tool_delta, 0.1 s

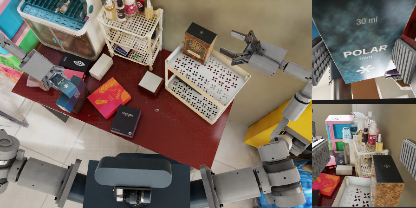R 258 779 514, -83 13 54, 54 -3 84, 74. L -432 1074 474, 48 85 -20, 63 -18 76, 54. Camera 1334, 0 94 33, 100 0 0

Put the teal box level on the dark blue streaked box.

R496501501501499500502 L500500500500500500460
